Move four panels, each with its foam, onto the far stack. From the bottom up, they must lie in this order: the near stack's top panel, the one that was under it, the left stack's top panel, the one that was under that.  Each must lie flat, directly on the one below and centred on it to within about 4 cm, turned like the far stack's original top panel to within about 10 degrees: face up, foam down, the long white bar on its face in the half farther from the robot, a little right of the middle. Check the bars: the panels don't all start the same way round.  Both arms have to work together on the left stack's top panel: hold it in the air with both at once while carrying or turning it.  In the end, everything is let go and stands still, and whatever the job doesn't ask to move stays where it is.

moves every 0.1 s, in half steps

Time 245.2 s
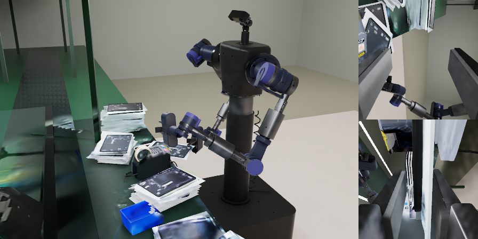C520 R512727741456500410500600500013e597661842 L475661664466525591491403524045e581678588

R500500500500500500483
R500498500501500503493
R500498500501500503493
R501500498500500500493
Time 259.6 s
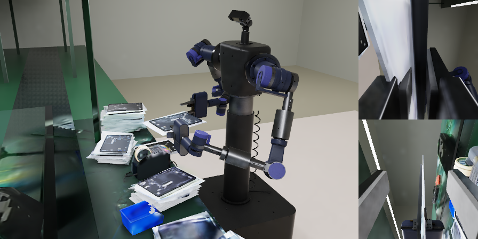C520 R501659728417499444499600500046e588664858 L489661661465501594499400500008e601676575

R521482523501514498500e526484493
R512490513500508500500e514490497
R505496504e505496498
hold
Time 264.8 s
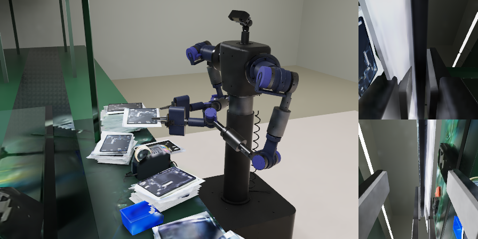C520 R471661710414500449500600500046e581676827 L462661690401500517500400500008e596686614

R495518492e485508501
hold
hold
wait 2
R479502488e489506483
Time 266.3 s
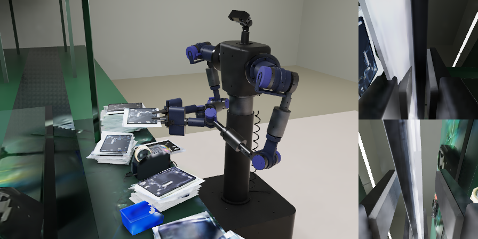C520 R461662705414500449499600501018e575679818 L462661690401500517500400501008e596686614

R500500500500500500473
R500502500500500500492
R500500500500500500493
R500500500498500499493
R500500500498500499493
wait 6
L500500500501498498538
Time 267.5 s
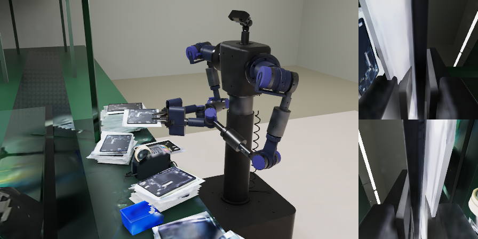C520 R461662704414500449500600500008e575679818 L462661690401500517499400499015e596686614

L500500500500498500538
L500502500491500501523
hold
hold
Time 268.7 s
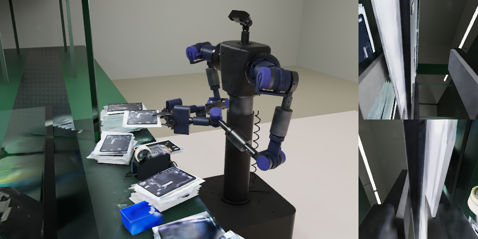C520 R461663704414500449500600500008e575679818 L469659690401500517500400498046e601686614

L516502497
L514500497
L516496497e523502506
L516498497e524502509
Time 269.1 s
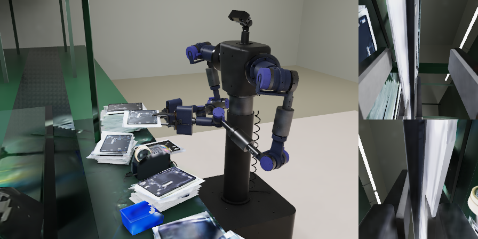C520 R461663704414500449500600500008e575679818 L472660689401500517500400499046e605686613

L511500498
L527480495
L543462493
L527476495
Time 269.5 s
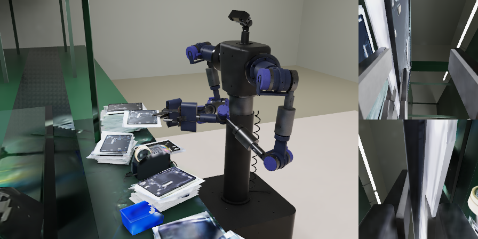C520 R461663704414500449500600500008e575679818 L478654688401499517500400499046e609686614

L507496498
hold
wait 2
R489516507e486506510
R458556523502502501493e454520528
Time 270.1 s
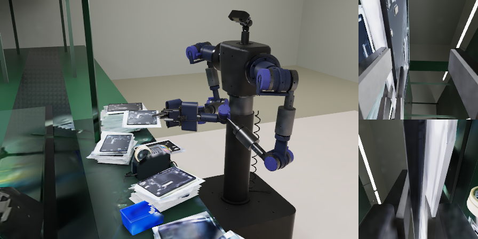C520 R459666705414500449500600500008e572680820 L478653688401499517500400498046e610686613

R419590545502506501493e421532546
R392600567502508501493e403532556
R390580572502508501493e408524553
R422546554501506503493e438514535
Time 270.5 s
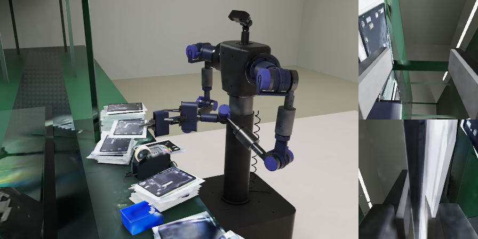C520 R439684718411501454501600500008e555685830 L478654688401499517500400498046e610686613

R468516522e475504514
R494502504
hold
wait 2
R477518504e477504504
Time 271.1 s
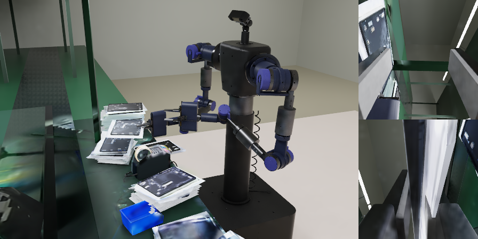C520 R436685720411500454500600500008e552686831 L478654688401500517500400498046e610686613

R423556523e424510521
R376574546e388510533
R388554548502504501493e407504527
R449518524e457500512
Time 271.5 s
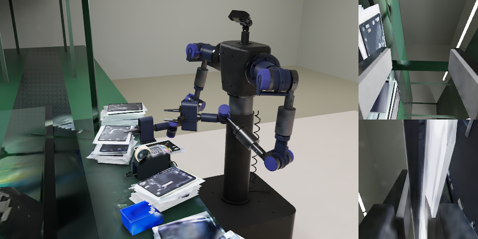C520 R415697728410500456500600500008e534687837 L478654688401500517500400498046e610686613

R490500503
hold
hold
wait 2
R499510502501498496493
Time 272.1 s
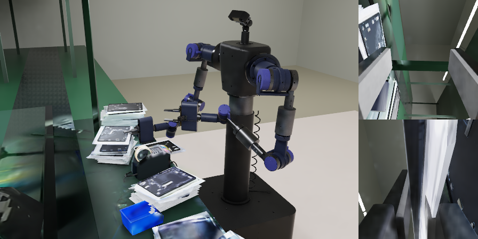C520 R415698728411501455500600500008e533687837 L478654688401500517500400498046e610686613

R499518502503498492493
R497520501503500491493
R499522502505500491493
R499522504503500491493
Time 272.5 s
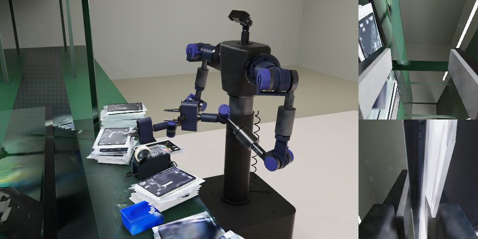C520 R414702728411508455507600504008e538687833 L478654688401500517500400498046e610686613

R499522504503500491493
R502514501508500484529
R502506501510500478529
R502504501503502474515
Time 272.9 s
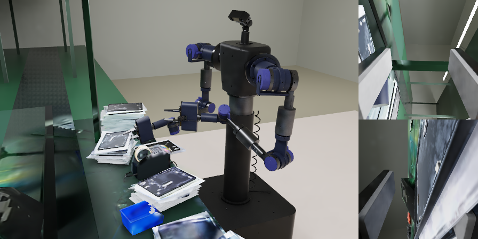C520 R414704729412519456515598512036e550686822 L478654688401500517500400498046e610686613

R503502497506500472500
R507506494503498480500e448510532
R504500495500498494500
R512502502
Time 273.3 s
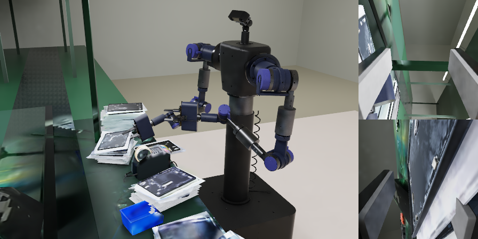C520 R415704729415530457527595514036e544687825 L478654688401500517500400498046e610686613

R521502506
R525502507
R525500507
R527500508
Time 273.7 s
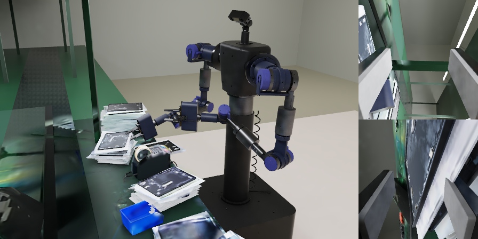C520 R420704731415531457527595515036e549687827 L478654688401500517500400498046e610686613

R527500508
R534478511495500507500
R543454511493500514500
R541434511491500518500
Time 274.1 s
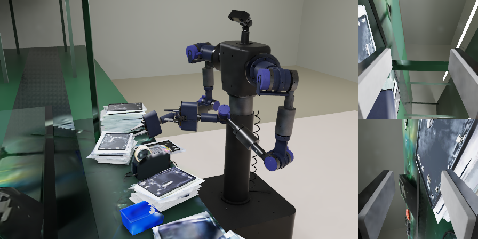C520 R427697733413522456519598511036e559684828 L478654688401500517500400498046e610686613

R533418510490500522500
R518408504490500522500e517494517
R506404502490500522500e474508542
R501442498495500513500
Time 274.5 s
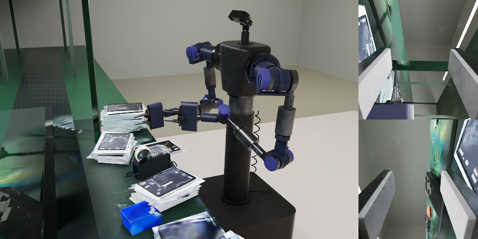C520 R431678733411505454504600503036e564682830 L478654688401500517500400498046e610686613

R500490500
Re495502507
hold
hold
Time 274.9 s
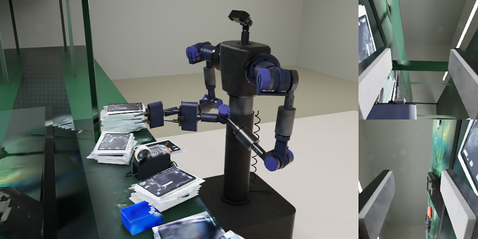C520 R431677733411504455504600503036e564683830 L478654688401500517500400498046e610686613

hold
hold
L498498499e498500499
L491494497500502504500e496500494
L485488494498504510500e494500487
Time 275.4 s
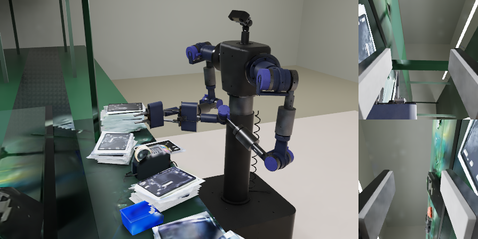C520 R431677733411504455504600503036e564683830 L478654688402498518502400499046e610686612

L478484490499504515500e491498479
L474480488500506517500e486498474
L471478485498510518500e486496469
L469478484495514519500e483496464
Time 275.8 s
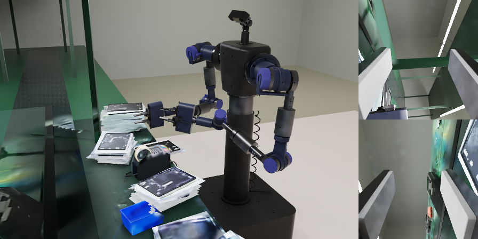C520 R431677733411504454504600503036e564683830 L473650686403487523513401499046e608686608

L469482486493516519500e481494459
L469488486491520518500e478492456
L471496485489522517500e479490452
L473506481487524512500e478486449
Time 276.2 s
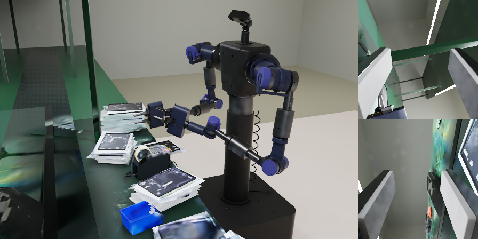C520 R431677733411504454504600503036e564683830 L466648683412476540527404502046e603684597

L475518480484528509500e477484447
L476532472482528504500e477482447
L477548464475526497500e479480447
L478560449476526489500e478478445
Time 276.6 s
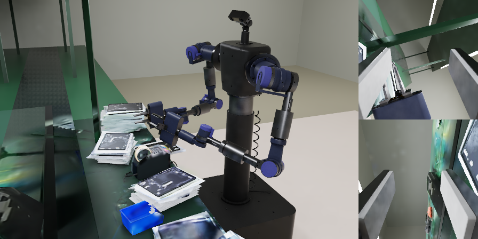C520 R431677733411504454504600503036e564683830 L461657676423483562528404509046e598680586

L480572437473524486500e477474440
L482578423475520480500e480474446
L485582407473518475500e483472449
L491586392473514469500e484472451
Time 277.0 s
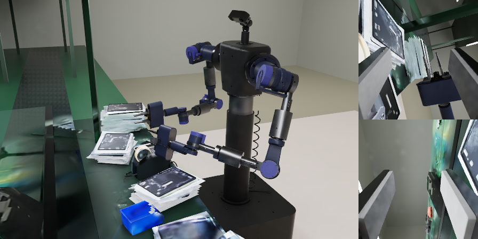C520 R431677733411504454504600503036e564683830 L458675659433509574514404525046e594674574

L495582381474508467500e488472453
L500576372476502466500e489472455
L506568368477498464500e491472460
L511560366479496465500e490474462
